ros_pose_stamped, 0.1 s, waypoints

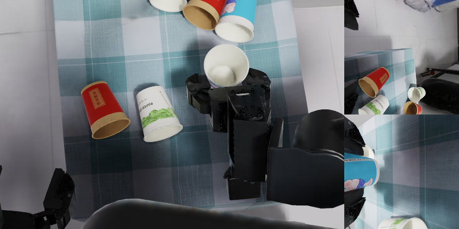R 390 -88 84, 61 0 -79, 0 100 0, 59. L 257 231 156, 79 -11 -60, -14 -99 0, 82. Camera 148 23 928, 21 -2 -98, -9 -100 0
right_pose: {position: {x: 0.3901, y: -0.0881, z: 0.0836}, orientation: {x: 0.000, y: 0.947, z: 0.002, w: 0.321}}
right_gripper: {position: 0.0590}
left_pose: {position: {x: 0.2569, y: 0.2314, z: 0.1556}, orientation: {x: 0.893, y: -0.065, z: 0.445, w: 0.030}}
left_gripper: {position: 0.0824}

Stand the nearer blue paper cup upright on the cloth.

right_pose: {position: {x: 0.3903, y: -0.0881, z: 0.0696}, orientation: {x: 0.000, y: 0.947, z: 0.003, w: 0.320}}
right_gripper: {position: 0.0567}
